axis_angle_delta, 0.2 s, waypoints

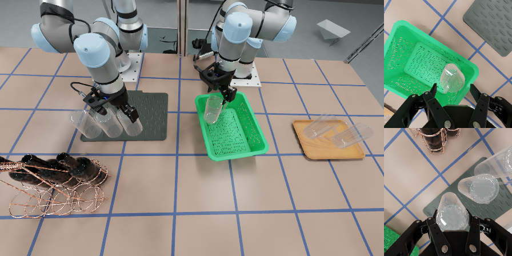R 436 -208 136, 1 1 -100, -63 -78 -1, 72. L 348 169 165, 0 0 -100, -77 -64 0, 87. Camera 819 22 710, -50 6 -86, 2 100 6

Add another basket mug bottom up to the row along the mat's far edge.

right position: -0.1 -0.1 -0.7; rotation: -0.63 0.74 0.22 0.7; gripper: 3.1
left position: 0.1 -0.1 0.0; rotation: 0.61 -0.78 -0.15 0.1; gripper: 8.8
